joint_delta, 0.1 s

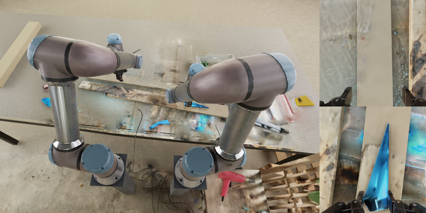R joints -74 -104 -133 -33 90 -70, 434 -224 31, 0 0 -100, -100 7 0, 45. L joints 80 -58 101 -132 -91 -90, 628 221 44, 0 0 -100, -99 17 0, 87. Camera -189 -41 976, 53 0 -85, 3 -100 2

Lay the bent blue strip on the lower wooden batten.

R500498500500500501466 L500500500500500500501
